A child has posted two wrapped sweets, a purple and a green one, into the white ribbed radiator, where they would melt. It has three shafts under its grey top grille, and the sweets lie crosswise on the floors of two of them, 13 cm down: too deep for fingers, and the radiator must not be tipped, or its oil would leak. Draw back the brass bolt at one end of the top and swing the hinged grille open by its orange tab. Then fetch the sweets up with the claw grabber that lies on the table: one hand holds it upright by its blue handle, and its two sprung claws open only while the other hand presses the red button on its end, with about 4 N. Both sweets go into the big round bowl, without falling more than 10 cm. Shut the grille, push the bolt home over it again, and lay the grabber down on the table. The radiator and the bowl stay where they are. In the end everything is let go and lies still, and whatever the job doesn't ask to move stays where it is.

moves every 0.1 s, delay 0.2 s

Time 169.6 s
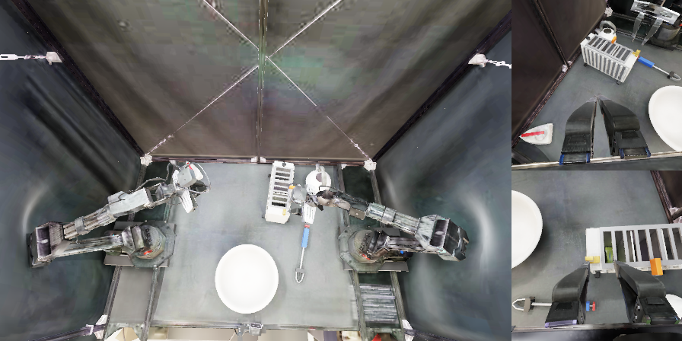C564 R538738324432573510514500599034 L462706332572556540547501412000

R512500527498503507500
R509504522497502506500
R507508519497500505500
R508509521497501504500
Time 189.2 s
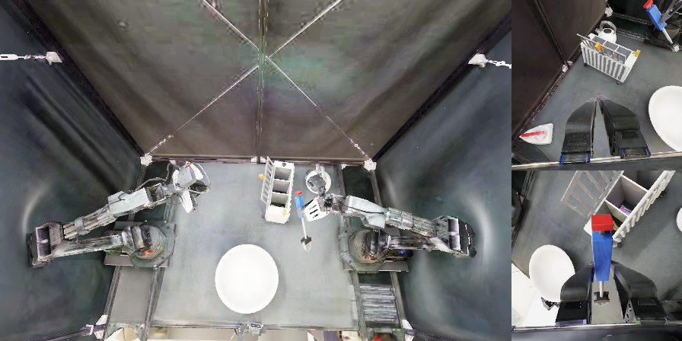C564 R546719316447582522577535554022 L462706332572556540547501412000

R484455515516487514490 L506499500
R485454515516488515490 L512499500499501500500
R485455514515488515490 L525495498500503500500
R485454514515487515490 L534492498500504500500
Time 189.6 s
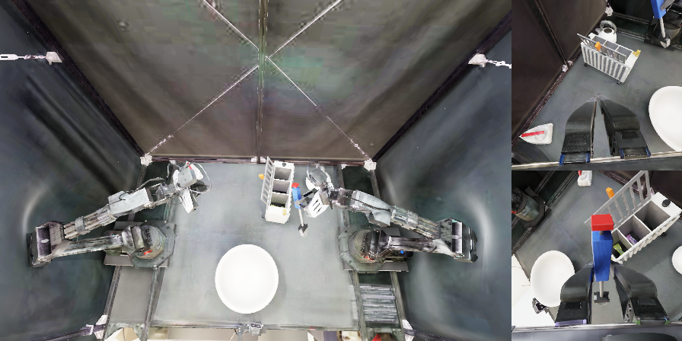C564 R541708322434570526562531572022 L463706333572557540547501412000

R486458514515488514490 L541491497500505499500
R486463513514488514490 L543490497500505499500
R489472509509492511490 L530492498500504499500
R489476509509493512490 L530492498501504499500
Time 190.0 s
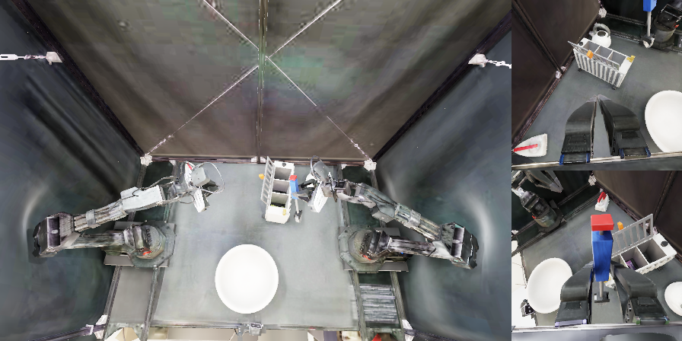C564 R537698326421556525544523587022 L474705332573558536543501410000

R488480511511491512490 L535490498501504499500
R490486509508493509490 L529491498501503499500
R491492510507493509490 L530490497500504498500
R489494510509491510490 L534488498500504498500
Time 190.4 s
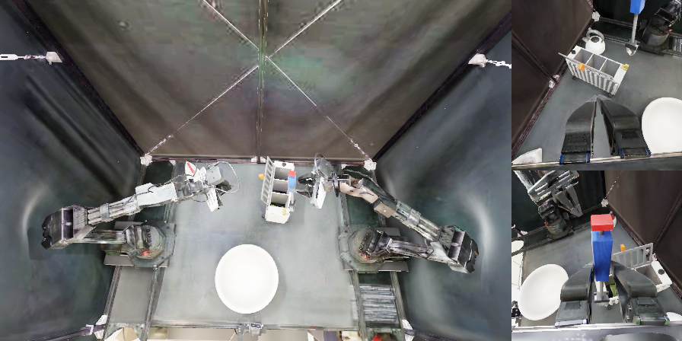C564 R534691330412542522530514594022 L487704331575558532539501408000

R491494508506493508490 L527490497500503498500
R492499508504495508490 L528488496501504498500
R492503506505494507490 L530487497501504498500
R493505506504495506490 L528487497501504498500
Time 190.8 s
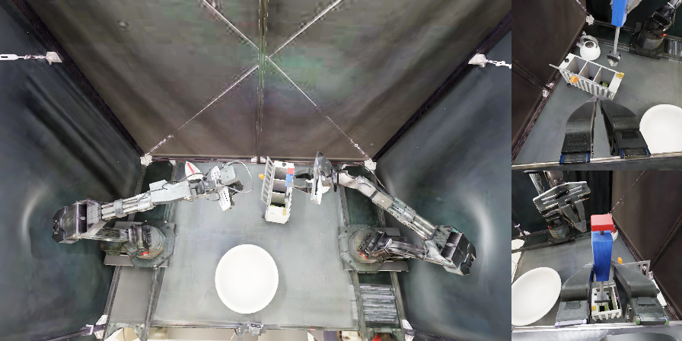C564 R532691333407533518520505598022 L496703331576558529536501407000

R496506505500498505490 L523489496501503499500
R497507502499499503490 L520489497501503499500
R497507500 L517489498501503499500
R498506501 L514489498500502498500
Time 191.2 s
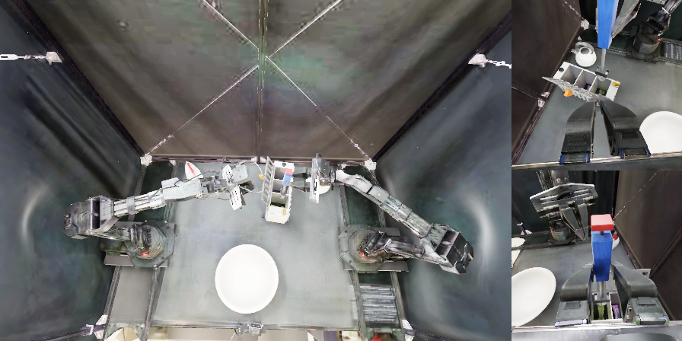C564 R530694334405527514514500599022 L506701331577558527532501405000

R498504501499500502490 L511489498
R498503501 L508490497
R498501501 L506490497501502498500
R499501501 L506490497
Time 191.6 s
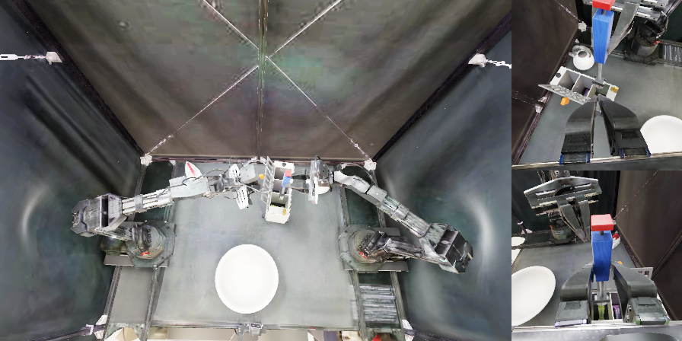C564 R530697334405527513514500599022 L511701331577558525531501405000

R499500501 L507490498
R499501501 L507490497
L504490497
R498498501 L501491498
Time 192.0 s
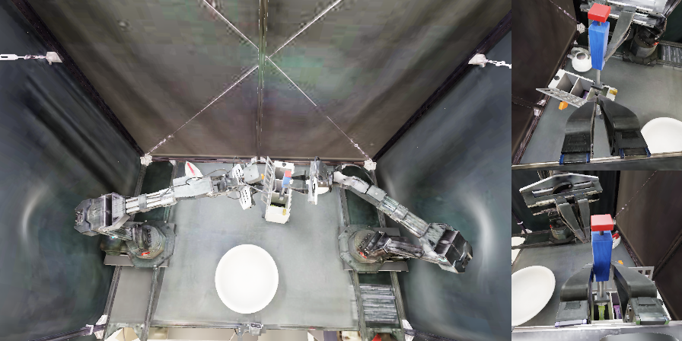C564 R530698334405527513514501599022 L513701331578558525530501405000

R498497500 L499490498
R498497500 L499490499
R499498500 L499490499
R499498500 L499491499
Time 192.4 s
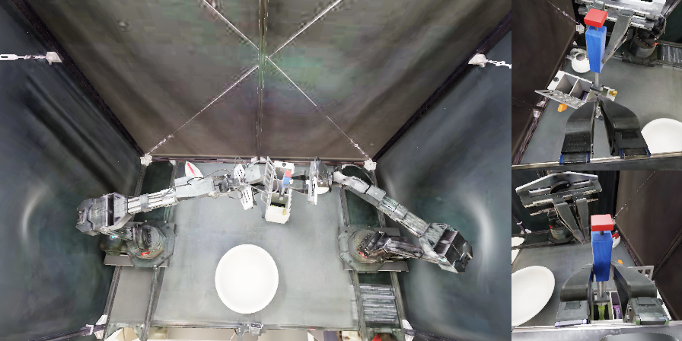C564 R530698334405527514515501599022 L514700331578558525529501404000

R499497500 L498494499
R499498500 L499494498
R499498500 L499496499
R500497500
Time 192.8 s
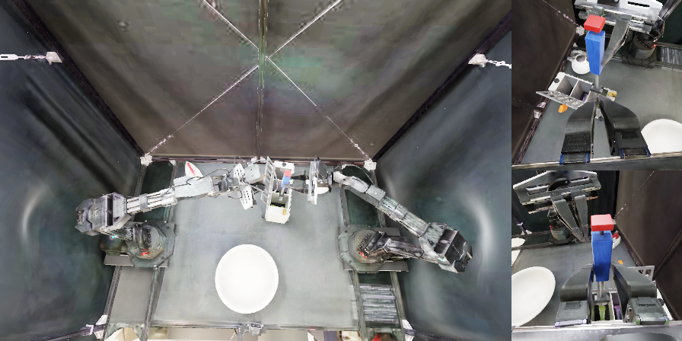C564 R530698335405526514515502599022 L514699330578557525529501404000

R500497500
R500497500
R500498500
hold
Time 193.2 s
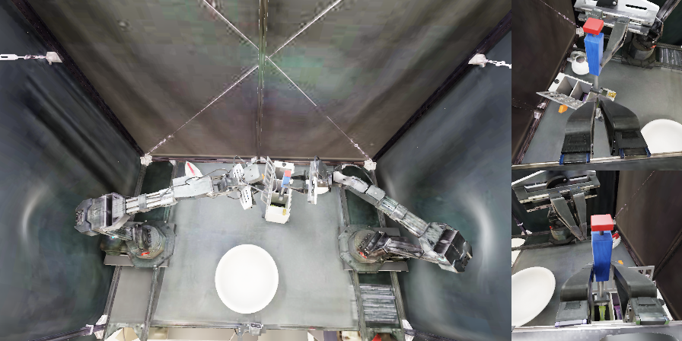C564 R530698335404526514515502599022 L514698330579557525529501404000

hold
R500500499 L501500501
R500502499
R501507499 L503498501
R501512499 L504497502
R502528499 L506497502
R502541499 L506498502
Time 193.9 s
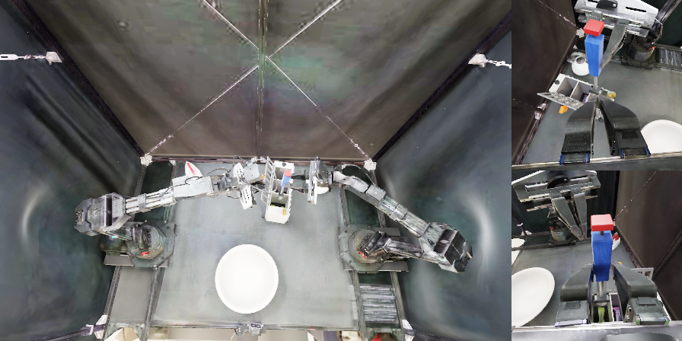C564 R530698335404525514514500599022 L514696330579556525529501404000

R501535499 L505500502
R501537499497500499490 L507501502
R501542499 L510503503
R501544498497500499490 L511503504
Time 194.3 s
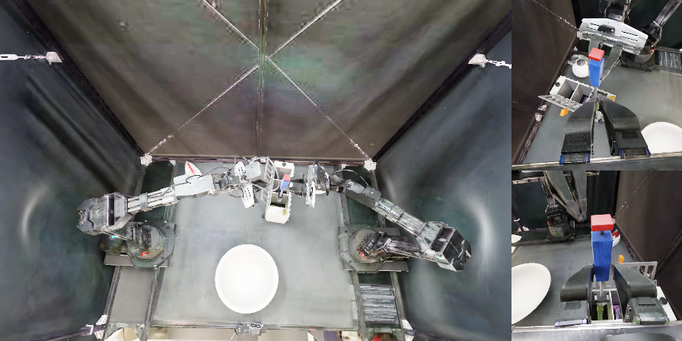C564 R530706335404525514514499599022 L516695331579556525529501404000

R502545498496501499490 L520509506
R502546498496501499490 L529514509
R502541497496500499490 L533522510
R502532496496500500490 L531524510
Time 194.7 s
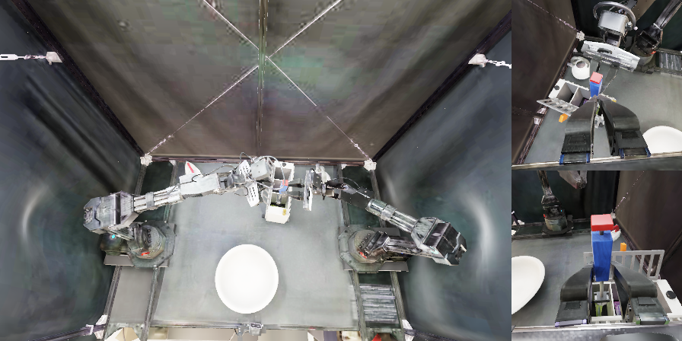C564 R530721335404525515515498599022 L522696332579557525529501404000

R502521496497500500490 L521519507
R502514496 L513517505
R502510496 L508518504
R502509495 L507520504
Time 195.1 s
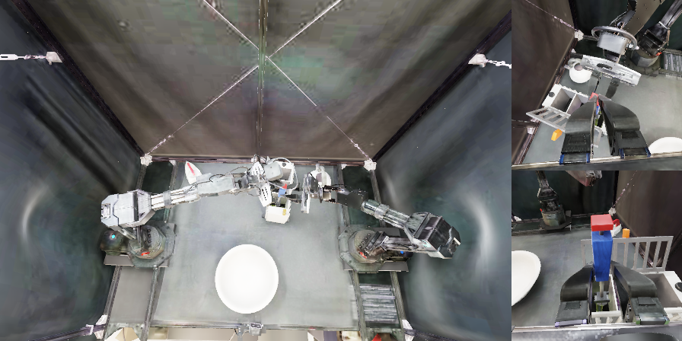C564 R530727336404525515515499599022 L530703334579557524529501404000

R502508495 L503522503
R502508495 L500521503
R502508495 L499519502
R502508495 L499518502
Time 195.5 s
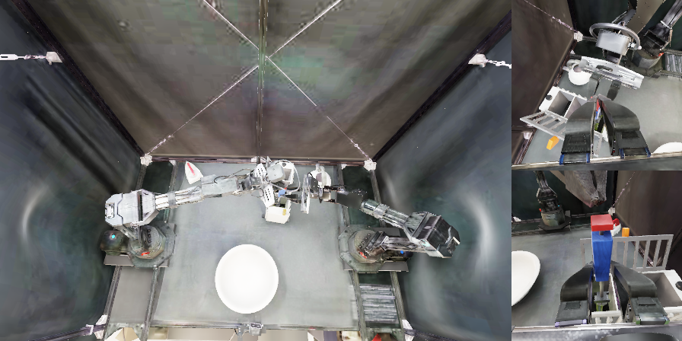C564 R530728336404525515516499599022 L532707335580555524528501404000

R502506495 L498516502
R501503497 L498516502
R500502498 L498516502
L497514502
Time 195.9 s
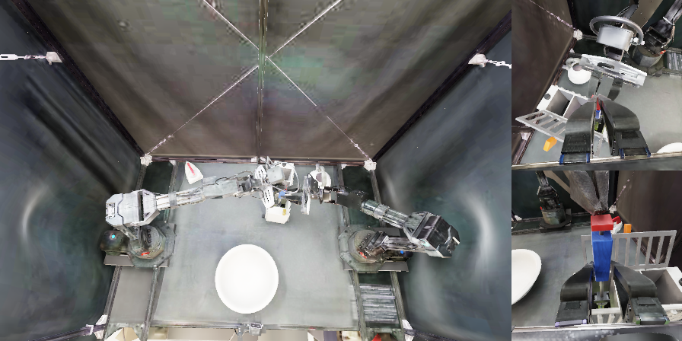C564 R530729335404526514515501599022 L532709335580555524528501404000

L497512502
L497511502
L497511502
L497510502
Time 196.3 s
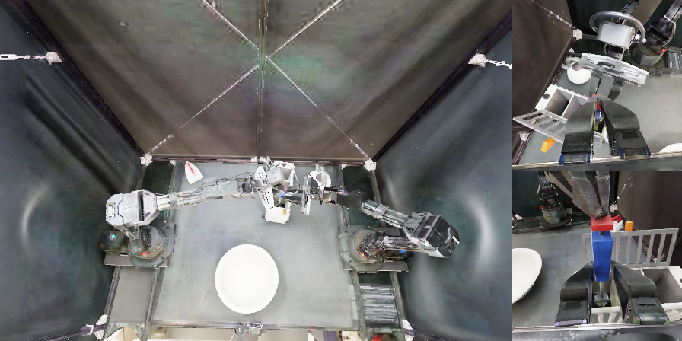C564 R530730335404526514515501599022 L533711335580555524528501404000

L497510502
L497510502
L498508502
L498507503
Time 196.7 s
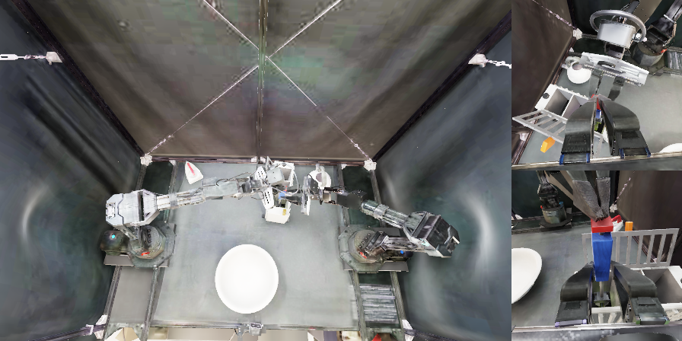C564 R530730334404526514515501599022 L532712335580555524528501404000

L498505503
L499504503
L499504503
L499504502
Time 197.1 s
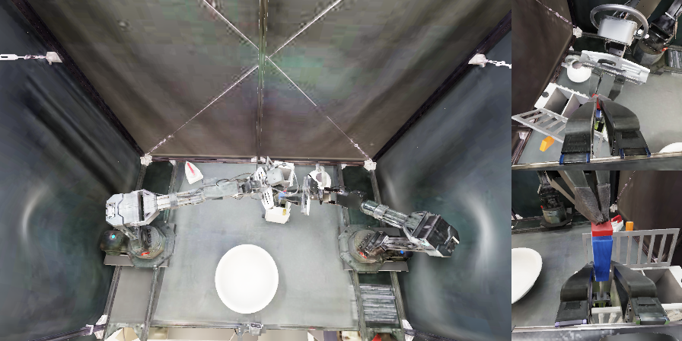C564 R530730334404526514515501599022 L532713335579556524528501404000

L499502502
R500501500 L499505502
R500505500 L499509502
R501509500 L499513502
R500509499 L500514501
R500508499 L500513502
R500507499 L499512502
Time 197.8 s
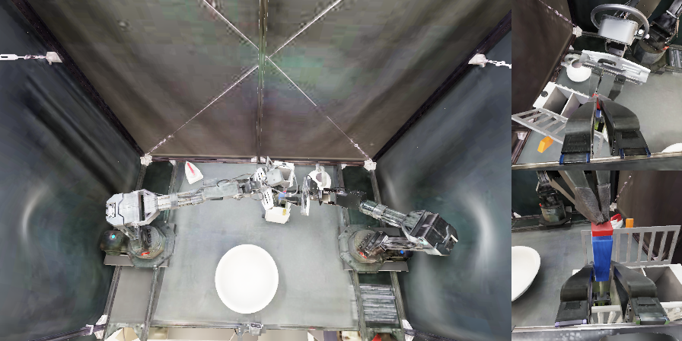C564 R530732335405526514515500599022 L532715335579556524528501404000

R500505499 L499510501
R500505499 L499511501
R500505499 L500510501
R500504499 L500510501
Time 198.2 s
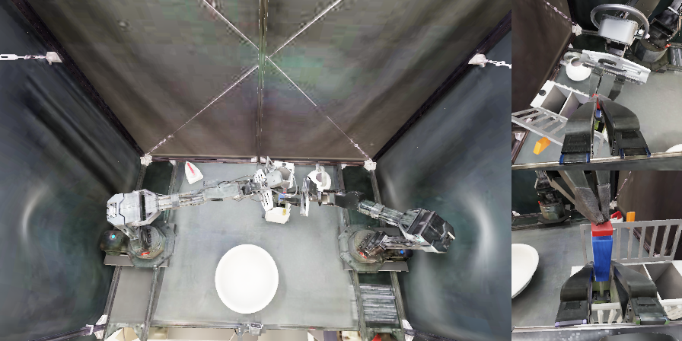C564 R530735335405527514515501599022 L532718335580556524528501404000

R500502499 L500506501
L499506501
R499500498 L499505500
L499505500
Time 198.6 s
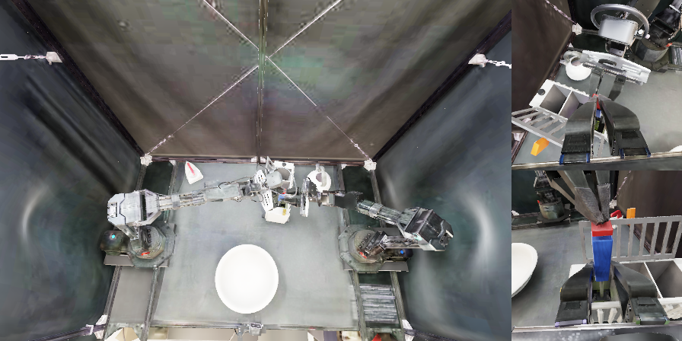C564 R530737335405526515515501599022 L532719335580555524529501404000

R500499498 L499505500
R500499498 L499505500
R500499498 L499505500
L499505500
L499503500
L499501500
L500496500
L500492500
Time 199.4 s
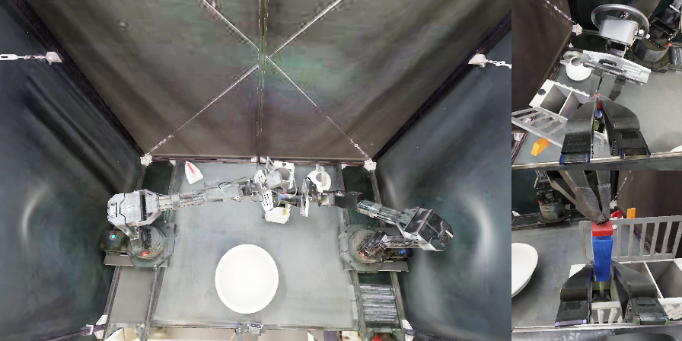C564 R530737335405526514515501599022 L532719335580555524529501404000

L500487500
L501482500
L496478498
L490474496
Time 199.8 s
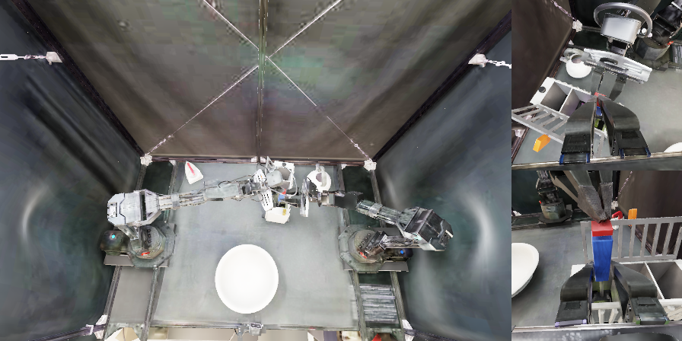C564 R530736334404526514514501599022 L531718335577558524529501404000

L480471491501502497500
L471468487501502497500
R500496501 L469470485501502497500
R500491501 L470472486501501496500
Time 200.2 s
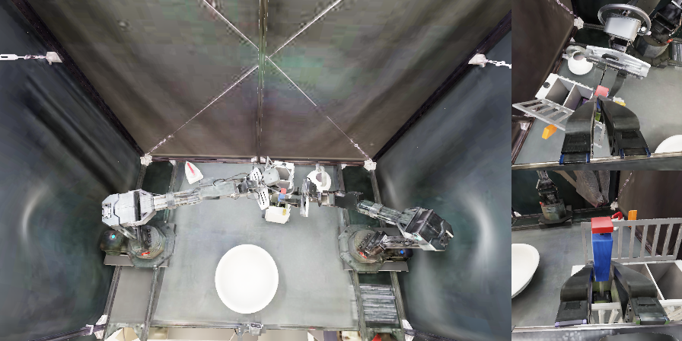C564 R530736334404525514514501599022 L525714335577559524529501404000

R500480501 L475477488501501497500
R499472502 L479479489501501497500
R498463502 L487480490501501497500
R498458503 L493480492501502497500
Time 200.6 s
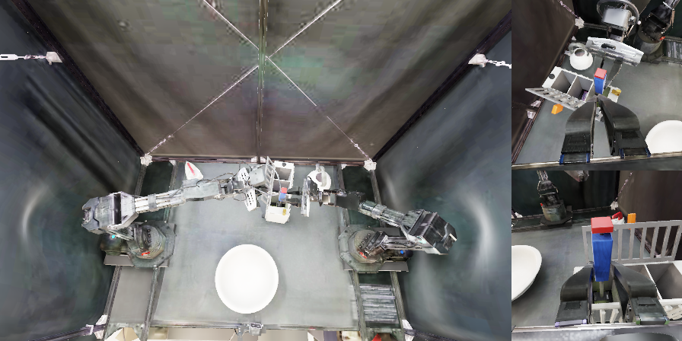C564 R531731334404526513515502599022 L515710332577559524530501404000

R499467503 L498482493501502497500
R499467503 L500481494501502497500
R499463504 L501479495501501497500
R499466504 L503477494501501497500
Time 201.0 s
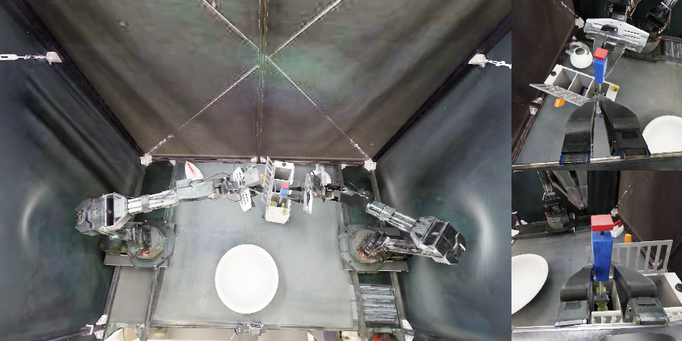C564 R531720333404526513514503599022 L512708331577559524529501404000

R499464505 L504474495501501496500
R499463505 L504473495501501496500
R499464505 L504475494501502496500
R500468505 L504476494501502496500
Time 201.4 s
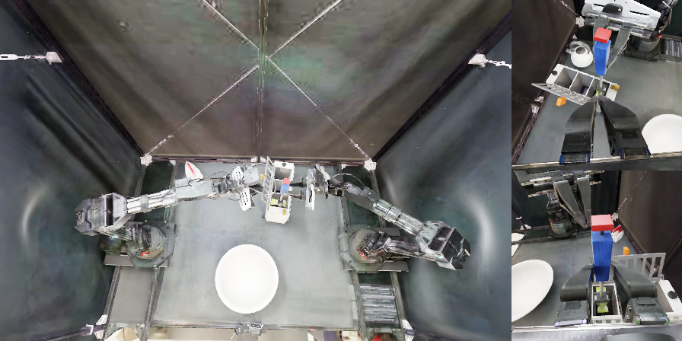C564 R530708333404526512514503599022 L512705331576560524530501405000

R499473505 L504477494501502495500
R500475505 L504478495502501496500
R499479506 L503478495502501496500
R500481506 L504478495502502496500
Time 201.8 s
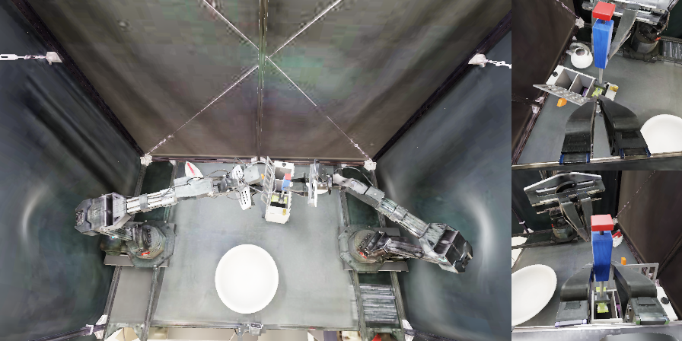C564 R530700333404526512513502599022 L512704331576560524530501404000

R500485506 L504480494501502495500
R500486506 L504480493501502495500
R499486506 L504480494501502496500
R500487507 L504480494501502496500
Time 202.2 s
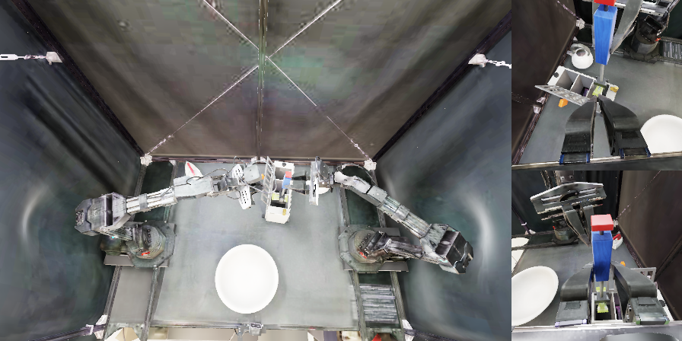C564 R530696333404526512513502599022 L512703331576560524530501405000

R500486506 L503480495502501496500
R500488506 L503482495502501496500
R499491506 L504482494501501496500
R500494507 L504481494501502495500
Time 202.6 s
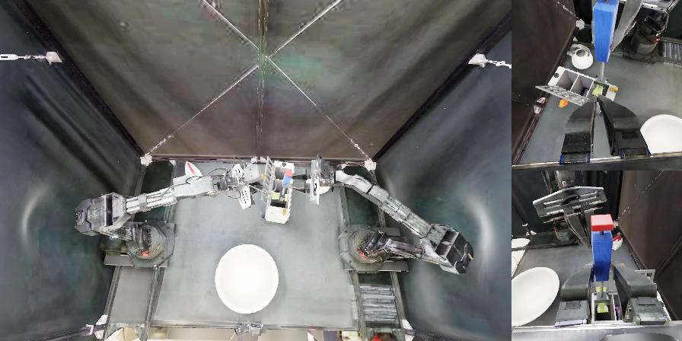C564 R530693333404527511512501599022 L512702331576560525530501405000

R500495507 L504483494501502495500
R500494507 L504483494501502496500
R499494506 L503484494501502496500
R499497505 L503486495501501497500
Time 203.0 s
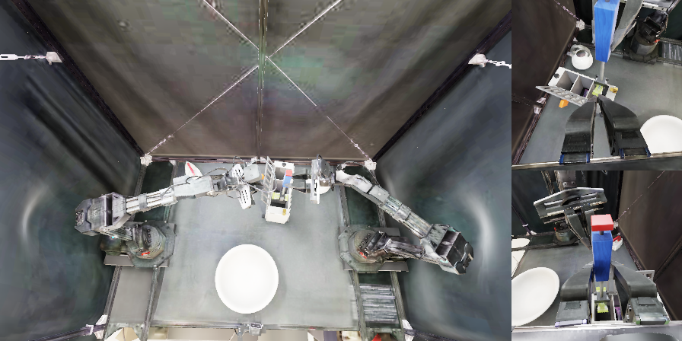C564 R530692333404526512512501599022 L512701331577560524530501405000

R500498504 L502491495
R500500504 L502495496
R500501503 L501497497
R499501501
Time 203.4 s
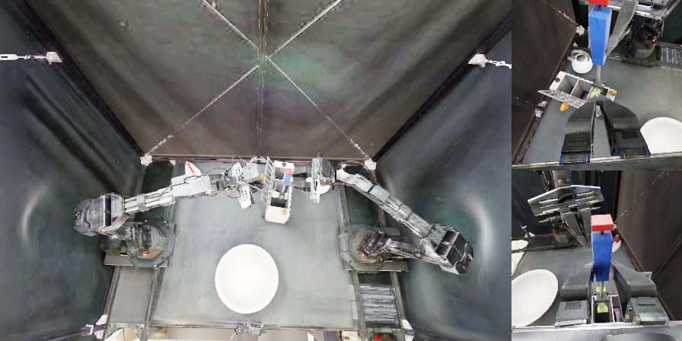C564 R530691334404525513514501599022 L513697330578557524529501404000

hold
hold
hold
hold
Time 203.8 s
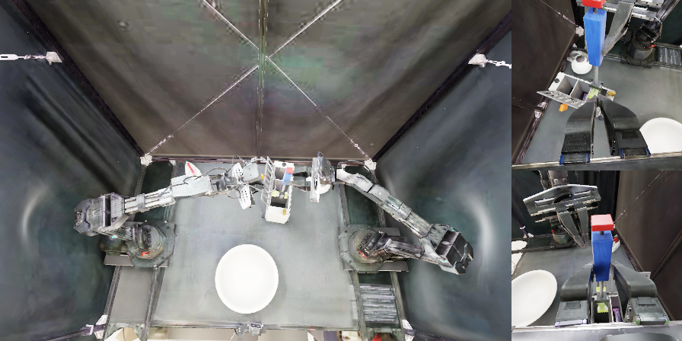C564 R530691334404525514514501599022 L513697330578557524529501404000

R496500491500498500490 L496501494500502500500
R493500483500495500490 L493501487500503500500
R488500470500492500490 L488503475500506500500
R485500462500490500490 L485508467500508501500
R484500458500489500490 L483508465500508501500
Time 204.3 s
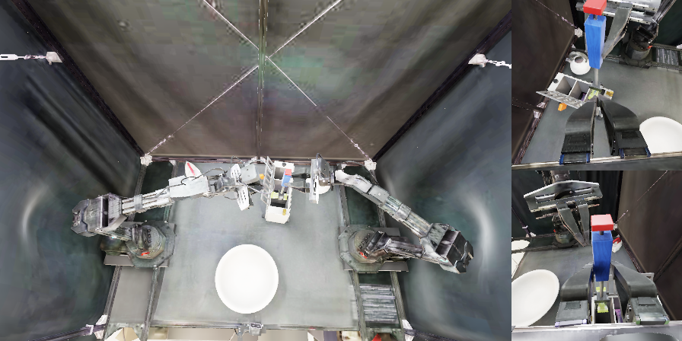C564 R528691330404526510510501599022 L511696326580556522526500403000

R484500458500489500490 L482509465500508501500
R484500459500489500490 L482509466500508501500
R483500459500489500490 L482511466500508502500
R488500469501492500490 L487510474500507502500
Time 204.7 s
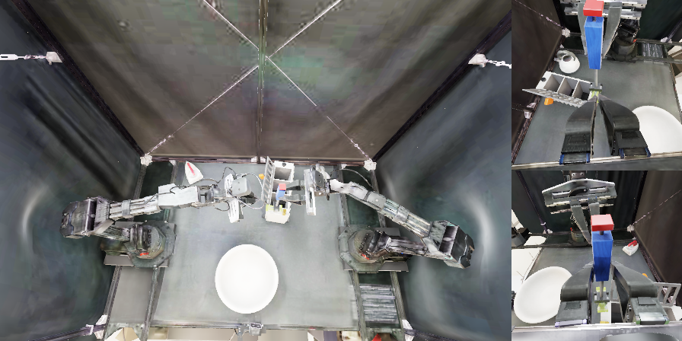C564 R522691316403526497498501600022 L505695314582555514517500401000

R488501468500492500490 L487511474500507502500
R486501466500491500490 L485512472500507503500
R483501460500489500490 L483512467501508503500
R488501469500492500490 L488512474501506503500
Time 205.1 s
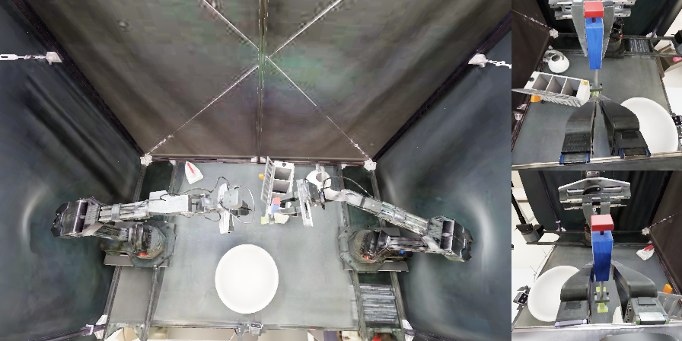C564 R518691306404526489489501599022 L501695306583555508510500400000

R489505470500492500490 L489511475500506502500
R488510468501491500490 L488512474500507503500
R485514462500490500490 L487511470500508503500
R490510471500492501490 L491512478500506503500
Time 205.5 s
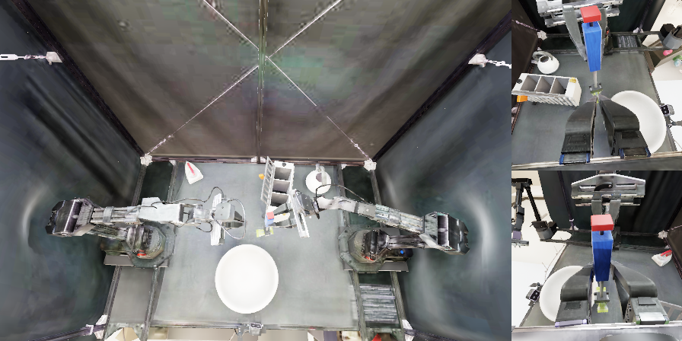C564 R514693296406526479478501598022 L496695296584555502502501400000

R491513472500492501490 L492512479500506503500
R490519472500492500490 L492512478500506503500
R489526465499491499490 L491511473500508503500
R493523472499493498490 L493512479500506503500
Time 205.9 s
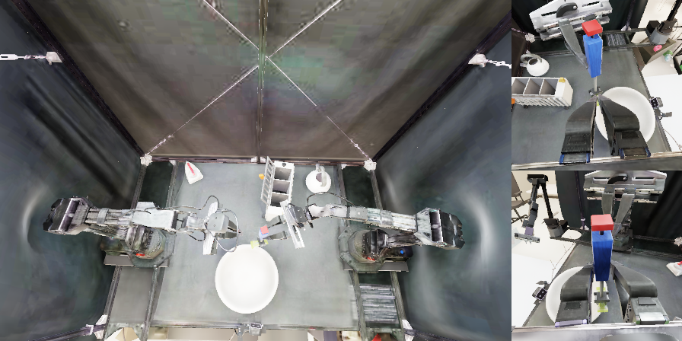C564 R509696286408525470469500595022 L493695287583555495494501400000

R494525472499493498490 L494512479501506503500
R493528471499492499490 L493511477501506503500
R491531466499490499490 L493511473501507503500
R495524473498493498490 L495511481501506503500
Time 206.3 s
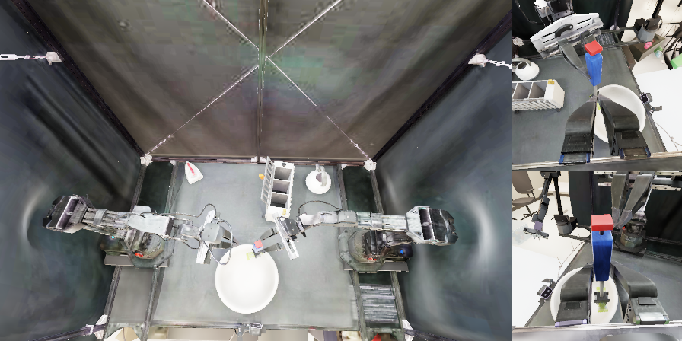C564 R504704275411525461460499592022 L490695278583555488485501401000

R497526476499494498490 L498512483501505503500
R497532477499494499490 L501512483501505503500
R496538475499494499490 L502512478501506503500
R497540477499495499490 L512514478501505503500
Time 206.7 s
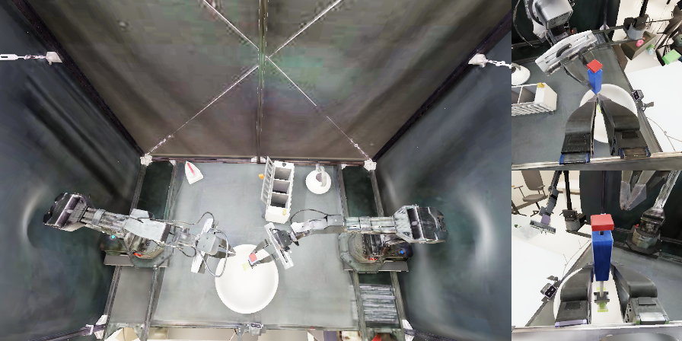C564 R501713268414526455453499588022 L488694271582555482478501402000

R499541481498496499490 L522516479500504502500
R502529487498498499490 L520513486
R505521492 L523518490
R506516494 L526523491
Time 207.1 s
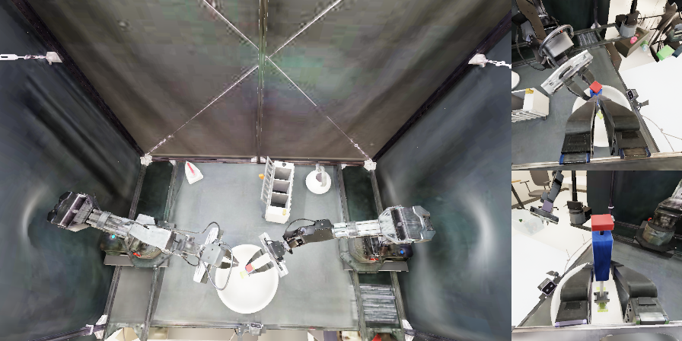C564 R498726262416526452450500587022 L493698264580556478473501404000

R506512495 L523521493
R506508494 L517522495
R506506494 L513522497
R506504495 L511524497
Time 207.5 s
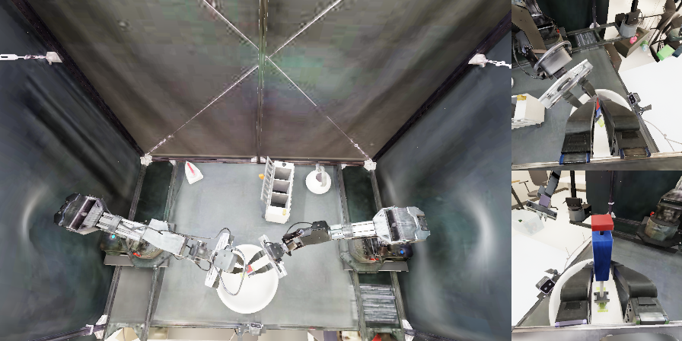C564 R498729262416526452451501587022 L499702262580556478473501404000

R506503495 L506526499
R506502495 L502526500501500503500
R506502495 L501523501
R506503495 L500522501
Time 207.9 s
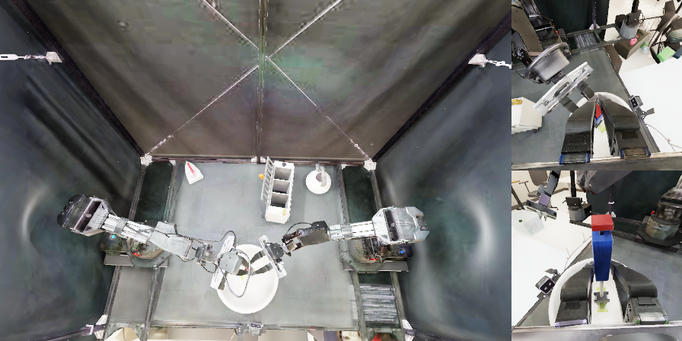C564 R498730262416526452451501587022 L502706261581555477473501404000

R505501496 L500519501
R503499498 L500520502
R502498499 L500520502
R501497499 L499521502
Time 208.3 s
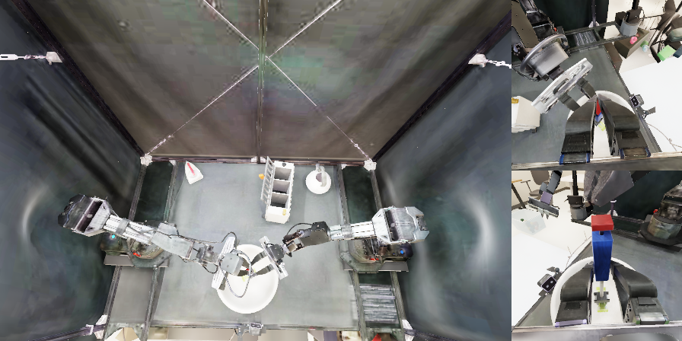C564 R500732261417526451450501586022 L502710261580555477472501404000

R501497499 L500517502
R500497500 L500515502
R500497500 L499513502
R500497500 L499513502
